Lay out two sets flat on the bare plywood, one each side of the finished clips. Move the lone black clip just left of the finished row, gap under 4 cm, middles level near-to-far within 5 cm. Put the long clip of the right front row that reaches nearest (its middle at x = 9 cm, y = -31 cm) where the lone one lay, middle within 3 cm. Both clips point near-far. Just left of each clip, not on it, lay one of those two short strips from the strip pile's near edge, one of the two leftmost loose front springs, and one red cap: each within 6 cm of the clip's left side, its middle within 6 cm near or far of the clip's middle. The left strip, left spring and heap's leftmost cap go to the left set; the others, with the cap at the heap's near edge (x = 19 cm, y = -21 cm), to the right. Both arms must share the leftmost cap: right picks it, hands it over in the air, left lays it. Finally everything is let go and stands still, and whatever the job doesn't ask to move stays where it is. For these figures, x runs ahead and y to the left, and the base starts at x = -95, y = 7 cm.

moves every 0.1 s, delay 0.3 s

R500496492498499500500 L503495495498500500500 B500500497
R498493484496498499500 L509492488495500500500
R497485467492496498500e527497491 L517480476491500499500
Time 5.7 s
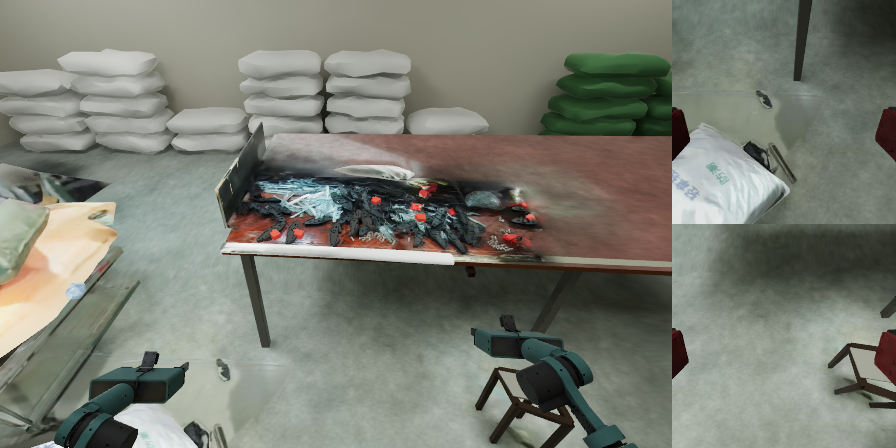C535 R600676374498568573600505498086e609638249 L397685356497567574600502502086e396641228 E500536

R496477453489494498500e537494490 L523472466487501499500
R498474444487492497500 L527466460485501499500
R497473442486492497500 L528463458484500499500
R497472441485493497500e530490502 L529460459485500499500
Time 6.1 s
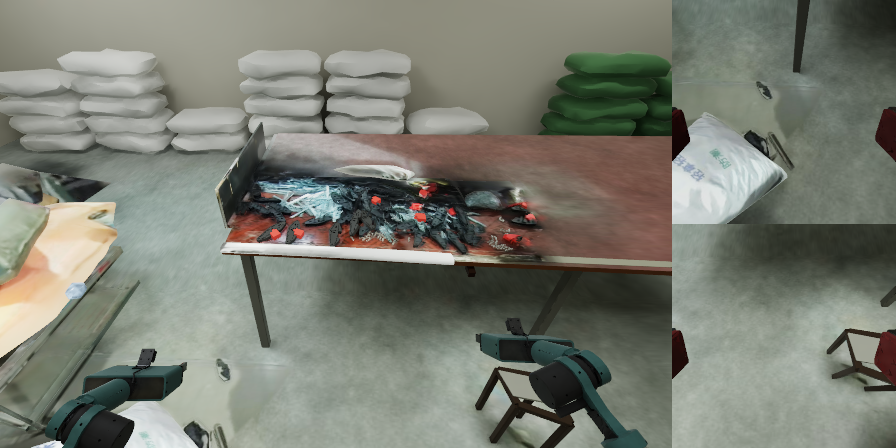C535 R600670363497575566600504501086e615637247 L401677349497573569600502503086e398641229 E500536

R497471441486493497500e533487507 L529459460485501499500
R499471442486492497500 L528460460485501499500
R497471443486492498500 L528460461485500499500
R497475452488494498500e514490514 L525465467487500500500
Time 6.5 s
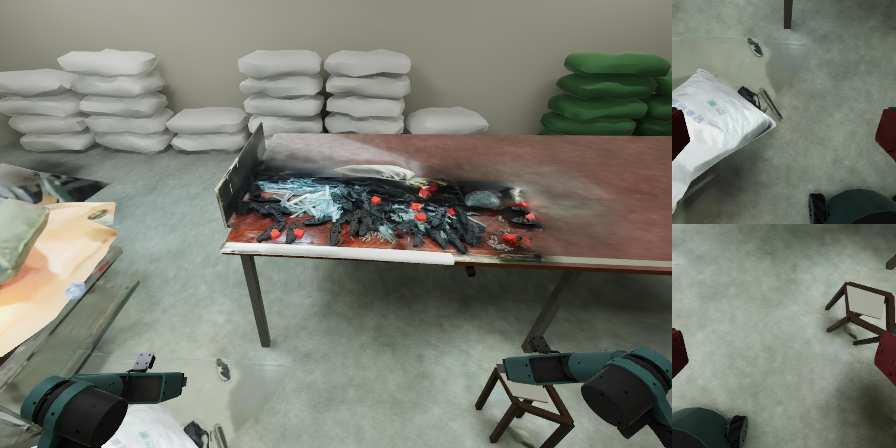C535 R599658338494587548599501510086e626634246 L412661332498587550600501503086e406641236 E500536

R498480459490495498500e514490514 L521471473490501500500
R499487473494495499500 L514481482493501499500
R498492485497497500500 L509488489495501499500
R499496493 L505495494
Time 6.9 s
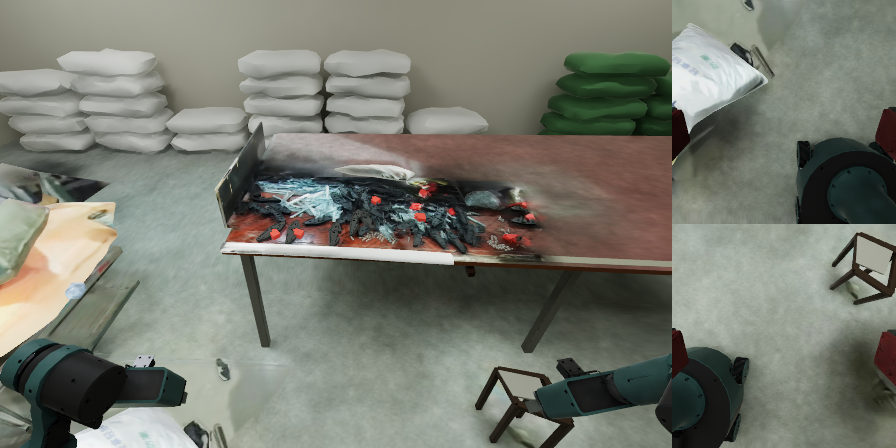C535 R599647316494595530598501519086e632631251 L422646316498595532600501503086e418638251 E500536

R499499498 L503499498
L502501499
L502501499
L502501498
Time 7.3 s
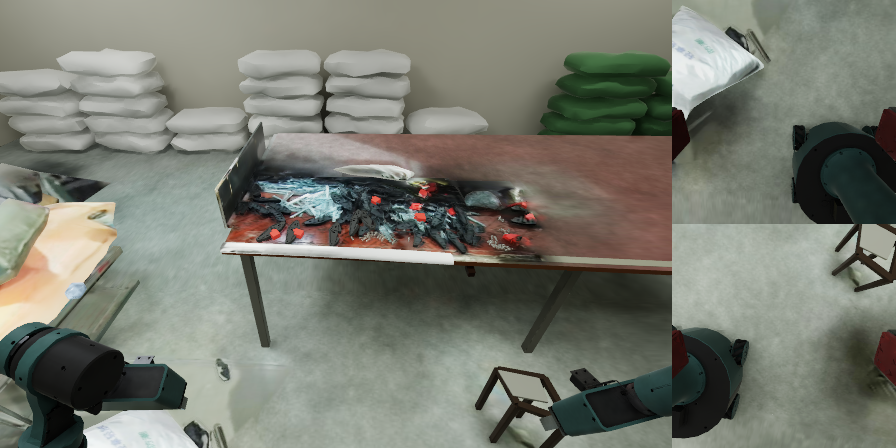C535 R599644309494596526598500522086e633629253 L425641313500596526600500503086e423635256 E500537

L502501498
L502501499
L502501499
L502501499
L501501499
L501501498
L502501498
L502501499
L502501499
L502501499
L502501499
L502501498
L501501498
L501501499
L502501499
L502501499
L502501499
L502501498
L502501498
L501501499
L501501499 E500621
L502501498 E500621
L502501498 E500578
L502501499 E500521
L502501499
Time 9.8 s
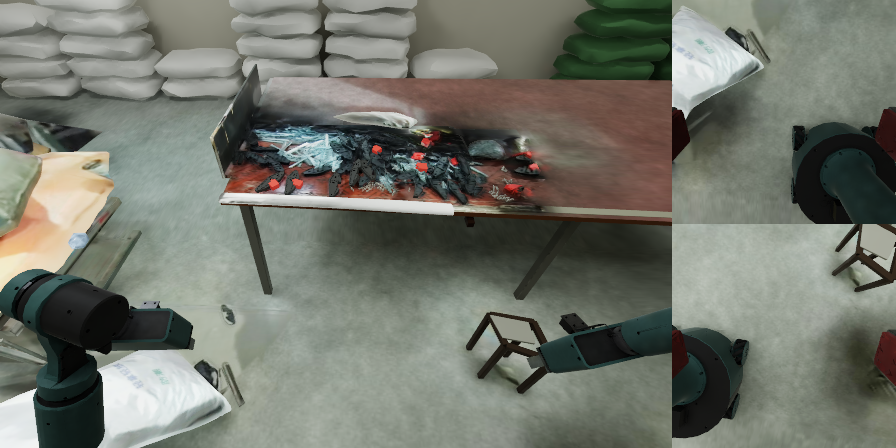C544 R596640311494596526598500520086e629626255 L422637317500596527600500501086e419631261 E500546

L502501499
L502501499 B505500500
L501501499 B510500500
L501501499 B515499500
L502501498 B518499500
L502501498 B518499500
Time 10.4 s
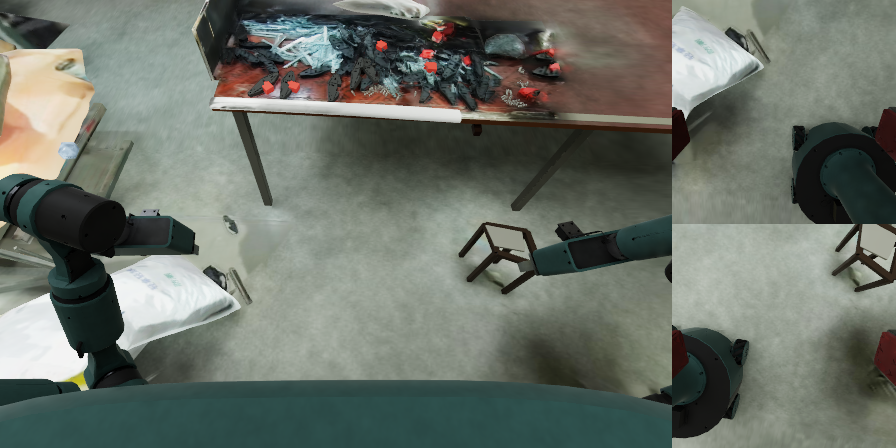C560 R600639309494596526598500521086e634625252 L426636313500596527600500502086e424630257 E500560

L502501499 B518499500
L502501499 B518498500
L502501499 B519498500
L502501499 B519498500
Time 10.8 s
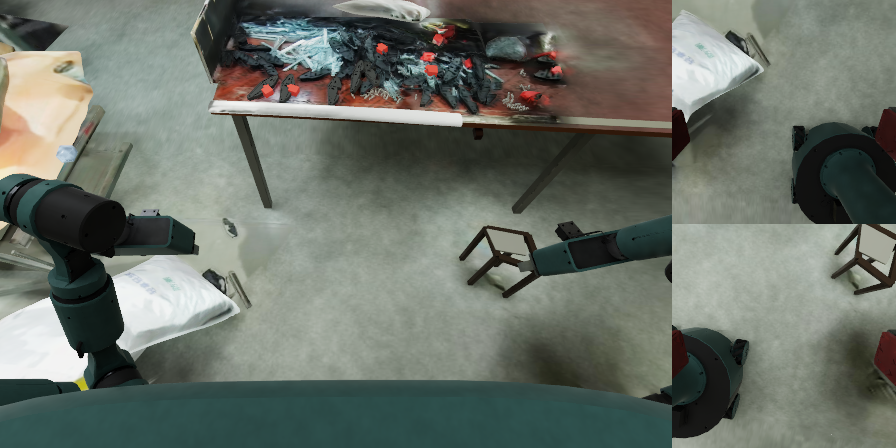C560 R598637310494596526598500521086e631623254 L424635315500596527600500502086e421629258 E500560

L502501498 B519498500
L501501498 B519498499
L501501499 B518498499
L502501499 B518498500
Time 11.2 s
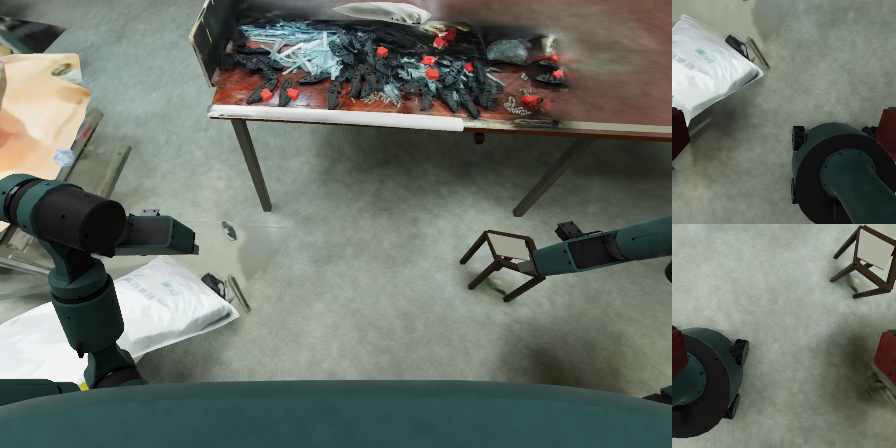C560 R595637311494596526598500520086e627622254 L421634318500596527600500500086e417628262 E500560

L502501499 B518498500
L502501498 B519498499
L502501498 B519498500
L502501499 B519499500
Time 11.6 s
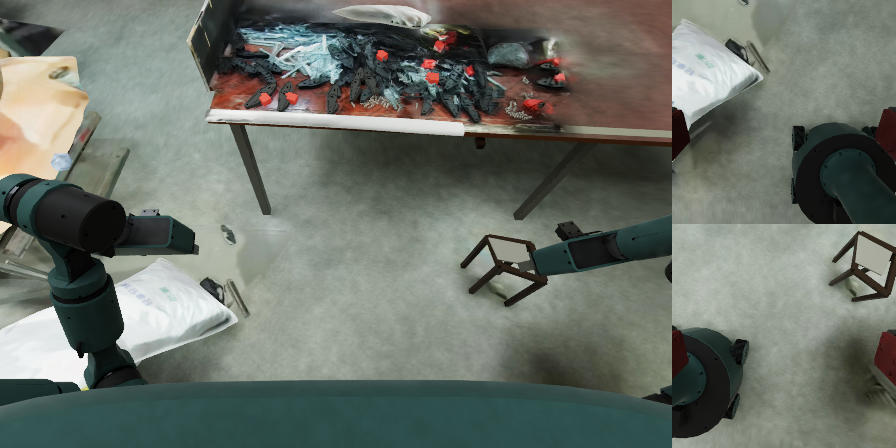C560 R595639310494596526598500521086e629625253 L421637315500596527600500502086e419631258 E500560

B519499499
L501501499 B518499499
L501501499 B518498500
L502501498 B518498500
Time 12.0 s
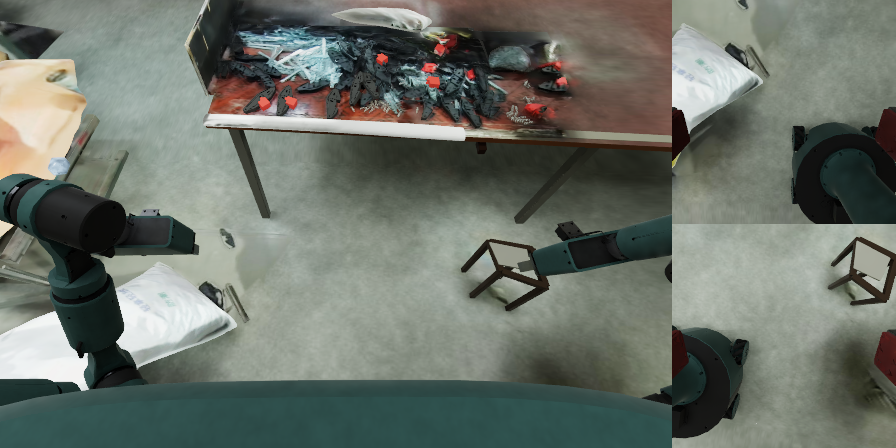C561 R599638307494596526598500521086e632623250 L425635313500596527600500501086e422629256 E500560

L502501498 B519498499
L502501499 B519498499
L502501499 B519498500
L502501499 B519498500
